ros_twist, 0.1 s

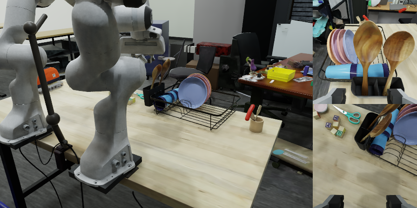R 336 -162 321, 16 6 -99, 37 -93 1, 48. L 573 -42 260, -8 -67 -74, -100 8 3, 48. Camera -598 -808 593, 78 48 -39, 52 -85 -1

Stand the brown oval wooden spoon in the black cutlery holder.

finished: true
